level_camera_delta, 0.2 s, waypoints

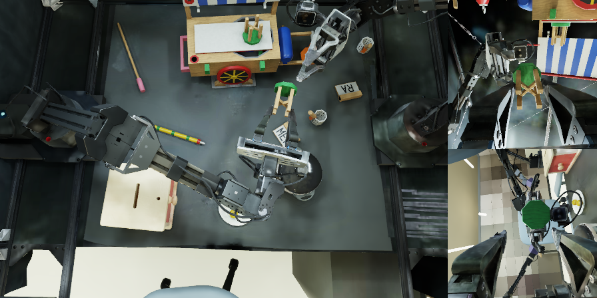R 172 596 315, -70 -1 -72, 5 100 -6, 59. L 120 620 227, 23 7 97, -97 4 23, 33. Camera 818, -1 97 22, 100 1 0

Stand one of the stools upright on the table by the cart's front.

R493501490500499500501 L502490497502501497490
